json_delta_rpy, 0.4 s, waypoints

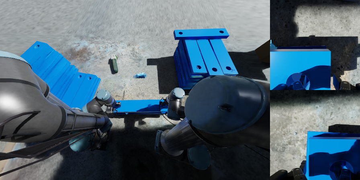R 314 -229 130, 0 0 -100, -11 99 0, 56. L 264 240 130, 0 -1 -100, -10 99 -1, 55. Camera 84 -10 968, 40 9 -91, 10 -99 -5

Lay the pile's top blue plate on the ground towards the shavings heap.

{"right": {"position": {"x": 0.0, "y": 0.0, "z": -1.9}, "rotation": {"roll": 0.0, "pitch": 0.1, "yaw": 0.0}, "grip": 0.18}, "left": {"position": {"x": -1.0, "y": 0.0, "z": -2.3}, "rotation": {"roll": 0.0, "pitch": 0.0, "yaw": -0.1}, "grip": 0.18}}
